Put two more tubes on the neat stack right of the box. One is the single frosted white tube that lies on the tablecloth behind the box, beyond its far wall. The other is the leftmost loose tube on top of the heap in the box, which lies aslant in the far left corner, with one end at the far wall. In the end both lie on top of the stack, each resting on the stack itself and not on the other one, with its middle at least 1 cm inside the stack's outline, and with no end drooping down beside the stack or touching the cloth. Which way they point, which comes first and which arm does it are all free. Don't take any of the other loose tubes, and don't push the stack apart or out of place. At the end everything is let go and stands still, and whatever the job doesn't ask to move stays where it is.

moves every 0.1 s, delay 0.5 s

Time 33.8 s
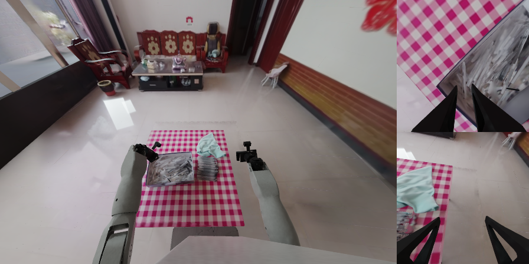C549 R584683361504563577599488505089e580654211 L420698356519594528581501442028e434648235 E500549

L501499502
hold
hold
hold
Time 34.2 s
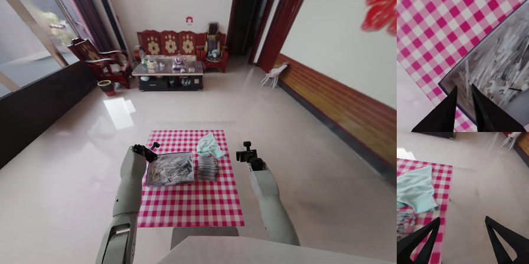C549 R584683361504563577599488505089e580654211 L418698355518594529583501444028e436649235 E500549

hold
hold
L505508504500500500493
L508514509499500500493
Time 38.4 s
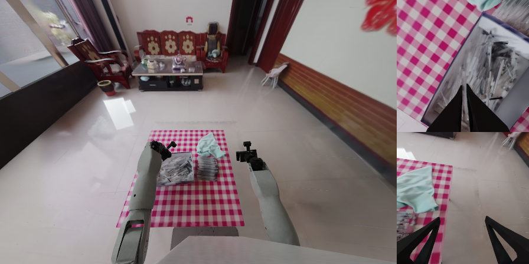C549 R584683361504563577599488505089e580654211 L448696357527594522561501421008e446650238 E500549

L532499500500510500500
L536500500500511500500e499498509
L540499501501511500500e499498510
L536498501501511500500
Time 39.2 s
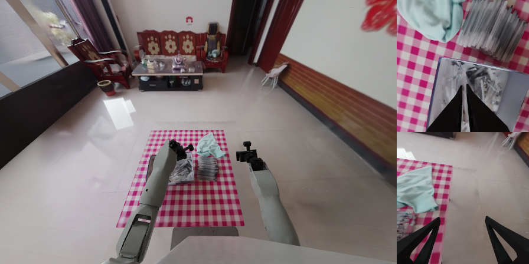C549 R584683361504563577599488505089e580654211 L479697355533594511531500405008e448650242 E500549

L540498500500509499500e504496514
L533499502501509500500
L525500505501507501500
L525501503501507500500
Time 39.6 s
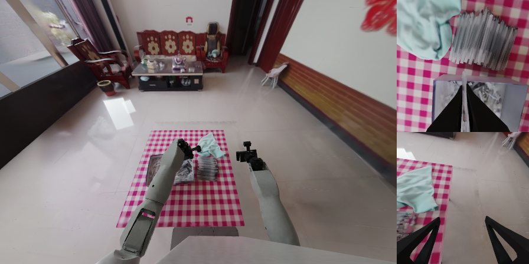C549 R584683361504563577599488505089e581654211 L491697355533594507518501402008e450649246 E500549

L525500501501506499500
L519499500500504499500e501498508
L514501501500504500500e498497509
L509501503501504500500
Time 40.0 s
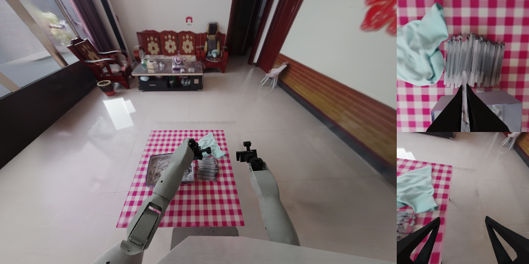C549 R584683361504563577599488505089e581654211 L506698353534594501504500400008e454647250 E500549

L504502505501503500500
L505502502
L507501501500502500500
L510501500500503500500
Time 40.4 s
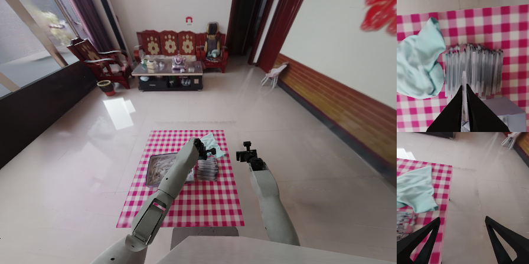C549 R584683361504563577599488505089e581654211 L516698353535594498496500400008e457646253 E500549

L512501501501504500500e499498507
L509500501e497498507
L502499502
L495499504
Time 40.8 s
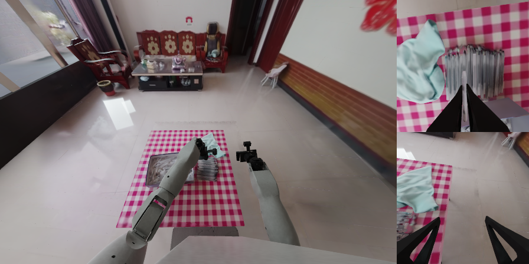C549 R584683361504563577599488505089e581654211 L517700354534594497492500400008e457645256 E500549

L495500503
L497499502
L499500501
hold
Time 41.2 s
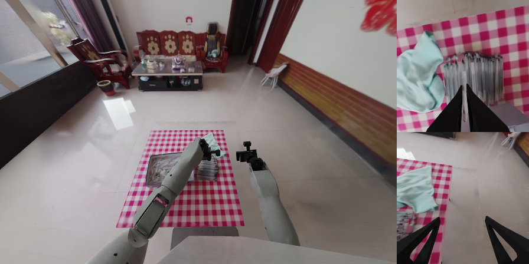C549 R584683361504563577599488505089e581654211 L522700352535594496487500401008e457645257 E500549

hold
hold
L498507503
L497513506499499500500
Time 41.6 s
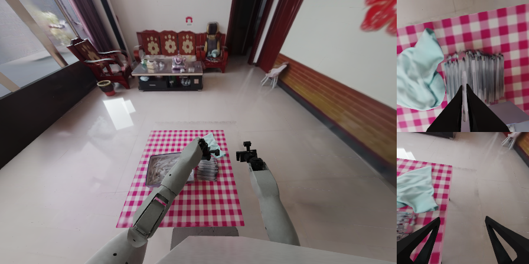C549 R584683361504563577599488505089e581654211 L521700353534594496488500401008e457644257 E500549

L498510504
L500509502
L503508502500500499500
L504509502
L503508500
L504507500
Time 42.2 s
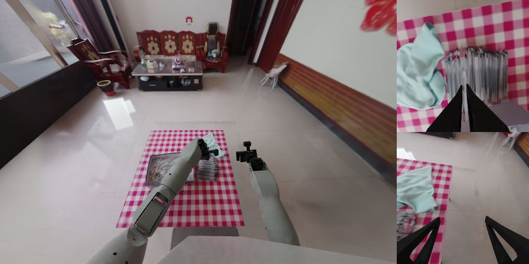C549 R584683361504563577599488505089e581654211 L519703355533594496489500401008e457644258 E500549

L504507500
L504507500
L504508499
L504505499
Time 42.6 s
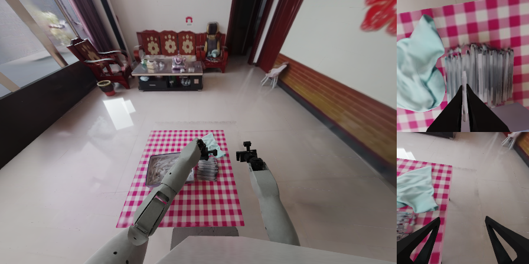C549 R584683361504563577599488505089e581654211 L518706356533594496490500401008e457644259 E500549

L504502499500500499510
L504502498500500499510
L503502498500500499508
L503501498
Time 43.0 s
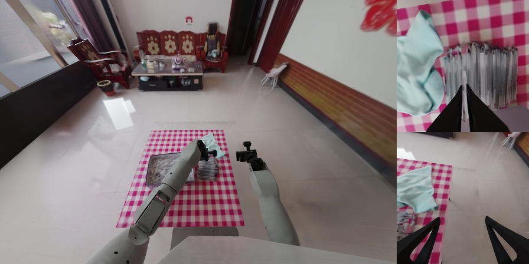C549 R584683361504563577599488505089e581654211 L518709356533594497490500401008e458644259 E500549

L503501498
L503501499
L502501499
L502501499
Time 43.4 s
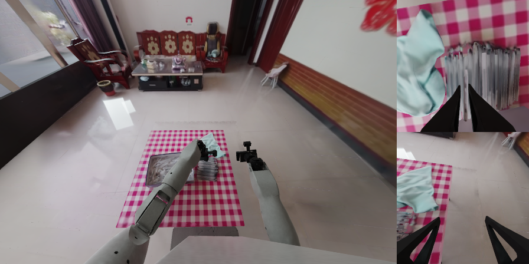C549 R584683361504563577599488505089e581654211 L518709357534594497490501400016e458644259 E500549

hold
hold
hold
L500491500
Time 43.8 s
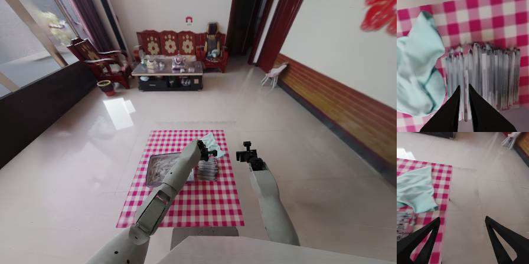C549 R584683361504563577599488505089e581654211 L518709357534594497490501400017e458644259 E500549

L499480500
L498462501500500500540
L496452502500499500540
L494457503501499501540
L494465504501499501540e481495509
L496481504501500501528e485496508
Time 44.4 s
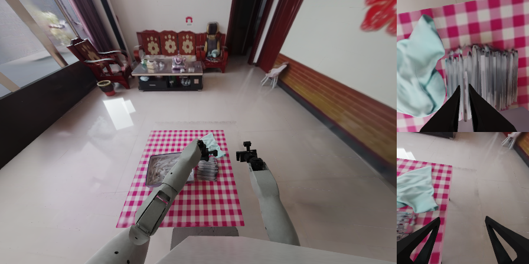C549 R584683361504563577599488505089e581654211 L520707356535594497489501401017e458644259 E500549

L494494503501500501513
L494501503
L497503500
L497503499
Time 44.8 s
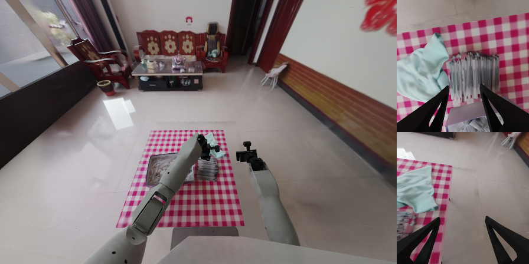C549 R584683361504563577599488505089e581654211 L521690355536593496490500401069e455643259 E500549

L497503500
L497503500
L498502500
hold
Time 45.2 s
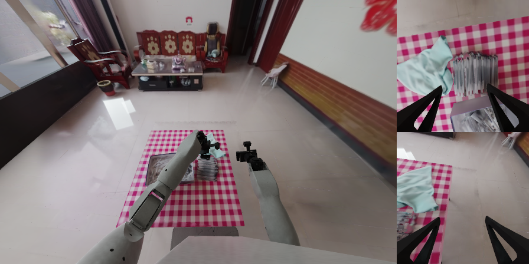C549 R584683361504563577599488505089e581654211 L520685357536593497490501401089e452642262 E500549

hold
hold
hold
hold
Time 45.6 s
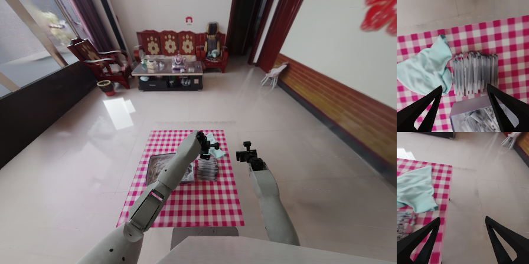C549 R584683361504563577599488505089e581654211 L519686357536593497490501401089e452642262 E500549

hold
hold
hold
hold
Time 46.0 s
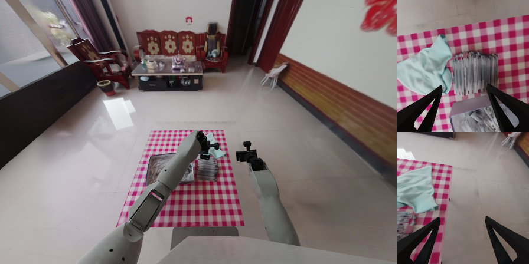C549 R584683361504563577599488505089e581654211 L519686357535593497490501401089e452642262 E500549

hold
hold
hold
hold
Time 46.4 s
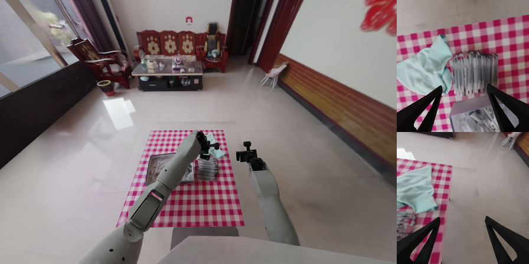C549 R584683361504563577599488505089e581654211 L519686357535594497490501401089e452642262 E500549

done
